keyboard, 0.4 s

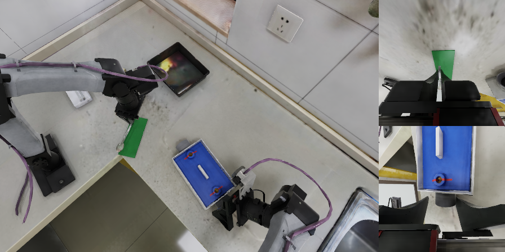R 104 684 14, -69 63 36, 71 48 51, 73. L -210 677 303, -5 99 11, 95 8 -29, 5. Camera 725, 0 92 38, 100 0 0

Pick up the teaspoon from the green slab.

R> a3 r38 w3 k8 e8 l8 L> d28 r56 s22 k12 q8 l3 x5
